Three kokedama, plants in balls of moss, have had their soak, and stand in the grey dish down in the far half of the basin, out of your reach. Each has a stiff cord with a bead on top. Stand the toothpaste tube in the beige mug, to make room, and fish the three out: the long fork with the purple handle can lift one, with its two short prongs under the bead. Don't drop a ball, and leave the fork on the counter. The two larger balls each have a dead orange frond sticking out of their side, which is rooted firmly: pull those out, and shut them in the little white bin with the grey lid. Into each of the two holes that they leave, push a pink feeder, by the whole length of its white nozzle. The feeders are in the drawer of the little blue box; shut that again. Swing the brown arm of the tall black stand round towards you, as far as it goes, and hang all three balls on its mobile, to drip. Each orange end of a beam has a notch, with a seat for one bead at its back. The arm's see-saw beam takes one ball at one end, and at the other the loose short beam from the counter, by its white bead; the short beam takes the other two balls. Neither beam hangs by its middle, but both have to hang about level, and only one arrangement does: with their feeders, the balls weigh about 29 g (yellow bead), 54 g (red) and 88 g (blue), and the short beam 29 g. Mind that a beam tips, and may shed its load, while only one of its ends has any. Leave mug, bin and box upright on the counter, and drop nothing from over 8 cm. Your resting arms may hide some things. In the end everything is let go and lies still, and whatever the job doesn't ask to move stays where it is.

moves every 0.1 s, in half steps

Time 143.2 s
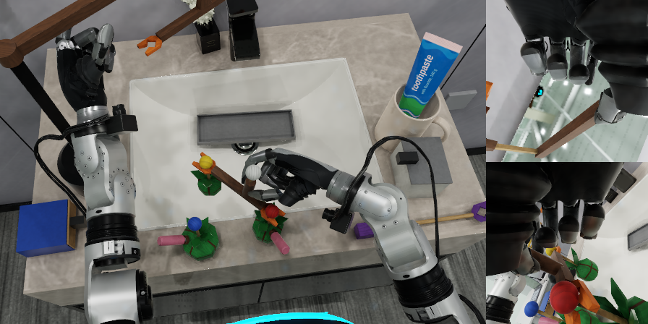C564 R501632302412536468537508407013e562637253 L456599341550428549431501572042e461628263

R504486502
R504498502
R506498503
R506498503
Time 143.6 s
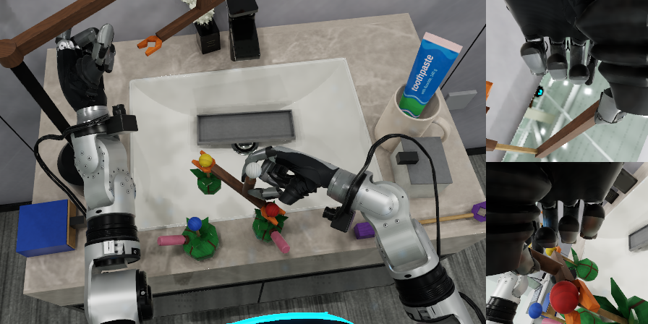C564 R501631302412536468537508407013e562637253 L456599341550428549431501572042e461628263

R504498502
hold
hold
hold
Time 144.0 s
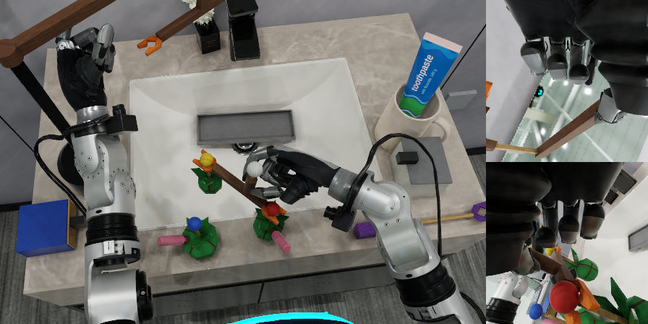C564 R501631302412535469536508407013e562637253 L456599341550428549431501572042e462628264

R514500505498502498490 L513482509
R523498510 L526466521
R542496518498500496490 L530464525
R554496524498500496490 L526478523
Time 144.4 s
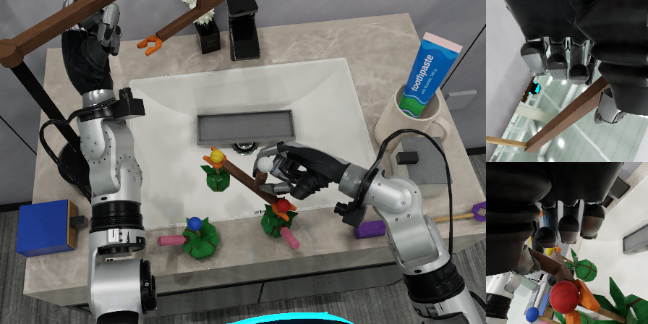C564 R506631304413537469536506407013e564635254 L460593344549427547431500572042e463625266

R575492532497500494490 L514492516
R587490535496500496490 L507500509
R596488540496500496490 L504504502496500502473
R598488540496500496490 L504502500498500502473
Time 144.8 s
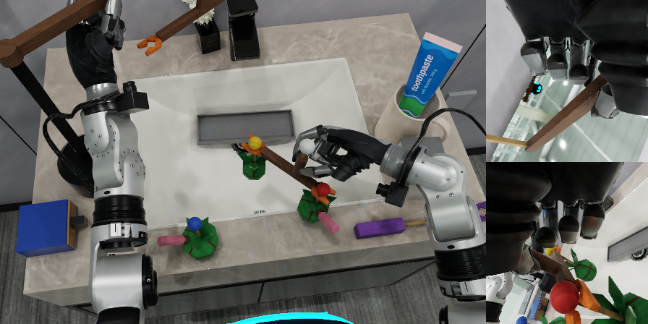C564 R520630310414540467536502407013e569630257 L461592345549428548431502572024e463624267

R589490535 L511500489500512502487
R577492530496502498490 L518504480500524502500
R558494522 L523500468500534502500
R546494519498502498490 L528498465500538500500
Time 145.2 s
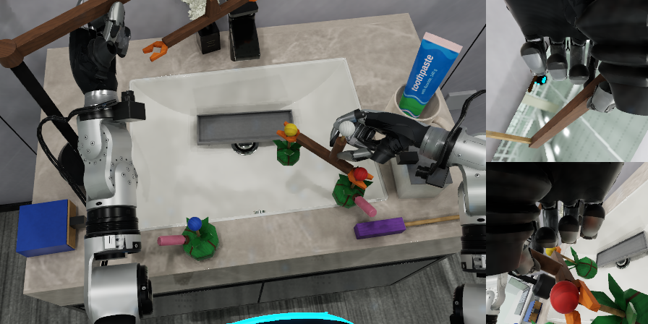C564 R532629315415541467536500407013e571625260 L463593342556429542441501580017e461627265

R527496511 L526496462500540500500
R516498506 L524496460500540498500
R506498501 L524498458500542498500
R504496500 L523496456500542498500
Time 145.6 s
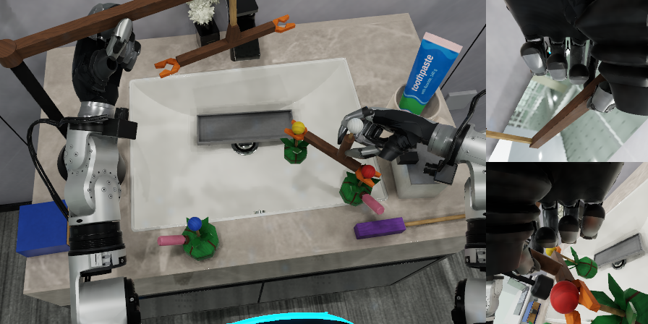C564 R534629316415542467536499407013e571624261 L467593335565430529460501592017e457629261

R504496500 L519498456500542498500
R504496500 L515498455500540498500
R504498500 L509496453500540496500
L505496452500540496500
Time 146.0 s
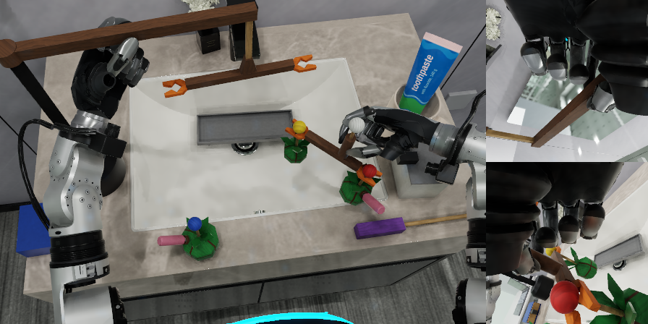C564 R535628316415542467536500407013e571624261 L470593327570430514482501598017e453630258

L501496454500538496500
L499498456500536496500
L496498465500528496500
L495496473501520494500
